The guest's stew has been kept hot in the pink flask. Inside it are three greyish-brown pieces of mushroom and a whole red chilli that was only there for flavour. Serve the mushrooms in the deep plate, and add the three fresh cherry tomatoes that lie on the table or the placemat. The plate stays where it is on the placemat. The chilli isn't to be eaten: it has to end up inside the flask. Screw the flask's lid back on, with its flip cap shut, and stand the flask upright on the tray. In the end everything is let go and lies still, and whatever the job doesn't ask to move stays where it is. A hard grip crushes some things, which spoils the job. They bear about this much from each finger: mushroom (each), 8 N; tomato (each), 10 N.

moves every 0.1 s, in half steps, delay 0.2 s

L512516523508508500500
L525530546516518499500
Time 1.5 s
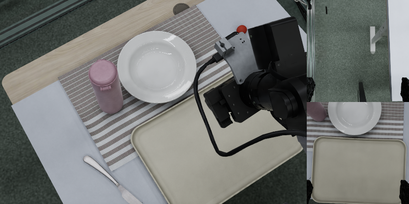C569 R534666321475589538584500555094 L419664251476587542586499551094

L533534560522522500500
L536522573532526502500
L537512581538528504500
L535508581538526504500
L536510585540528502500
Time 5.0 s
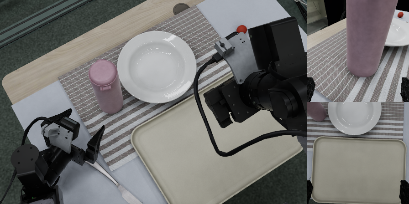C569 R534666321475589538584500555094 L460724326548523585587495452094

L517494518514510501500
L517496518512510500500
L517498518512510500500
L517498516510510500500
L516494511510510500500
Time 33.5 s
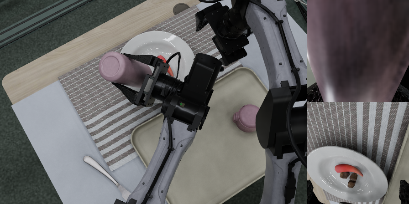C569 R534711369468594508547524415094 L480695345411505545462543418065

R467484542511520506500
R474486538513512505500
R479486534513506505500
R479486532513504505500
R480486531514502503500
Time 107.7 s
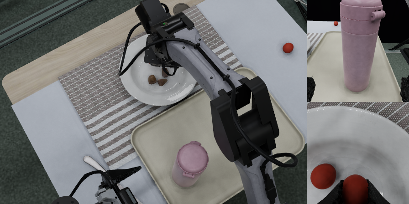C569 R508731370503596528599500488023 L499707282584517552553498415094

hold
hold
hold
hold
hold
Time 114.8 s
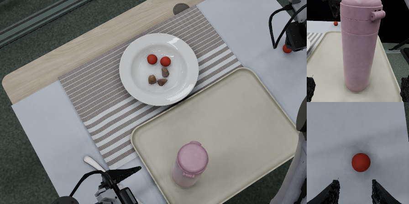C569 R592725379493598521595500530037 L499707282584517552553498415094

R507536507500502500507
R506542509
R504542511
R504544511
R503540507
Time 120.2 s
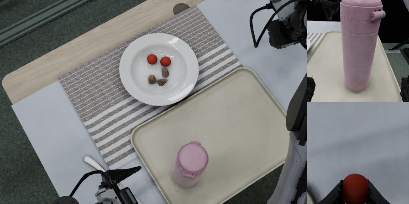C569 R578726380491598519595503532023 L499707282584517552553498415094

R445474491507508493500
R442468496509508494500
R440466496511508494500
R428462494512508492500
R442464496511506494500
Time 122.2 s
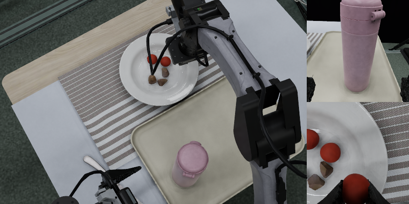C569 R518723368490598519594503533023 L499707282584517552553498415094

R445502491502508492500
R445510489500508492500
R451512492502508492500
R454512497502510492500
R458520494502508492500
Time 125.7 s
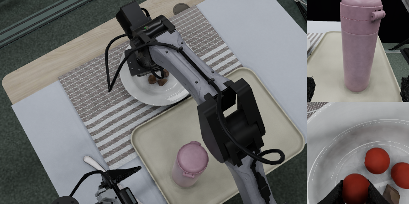C569 R495732365495598521596499529026 L499707282584517552553498415094

R500496502
hold
hold
R507458493
R517420487502500500500
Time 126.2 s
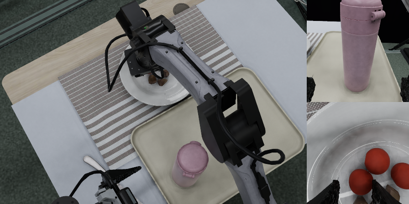C569 R495732365495598521596499529037 L499707282584517552553498415094

R524382482504500503500
R533352478
R538332473505500503500
R541330468505500503500
R541380468
R541432470
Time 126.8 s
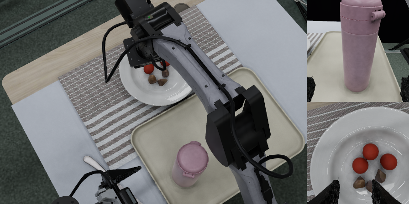C569 R495714365492597525596501529037 L499707282584517552553498415094

R536470473493500494500
R529480479495498495500
R526478485
R520476490
R514478493
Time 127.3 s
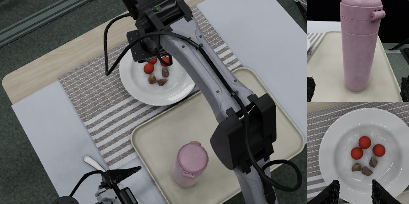C569 R498705362492597524596500529037 L499707282584517552553498415094

R505486495
R501498496
R498508498
R498510500
R498510500
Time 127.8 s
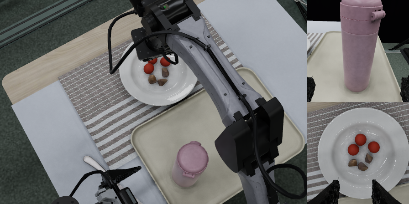C569 R500701361492596525595500530037 L499707282584517552553498415094

R498510500
R498510500
R498508500
R498506500
R498506500
R500504500
R500504500
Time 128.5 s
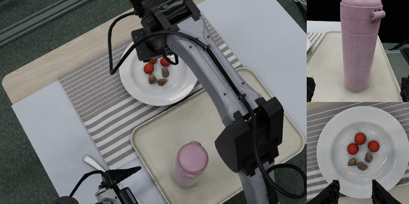C569 R500701361492597525595500530037 L499707282584517552553498415094

hold
hold
hold
hold
hold
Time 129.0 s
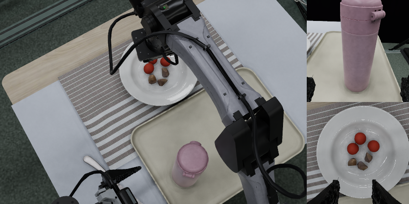C569 R500701361492597525595500530037 L499707282584517552553498415094

hold
hold
hold
hold
hold
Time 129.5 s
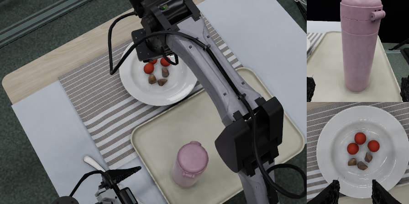C569 R500701361492597525595500530037 L499707282584517552553498415094

done
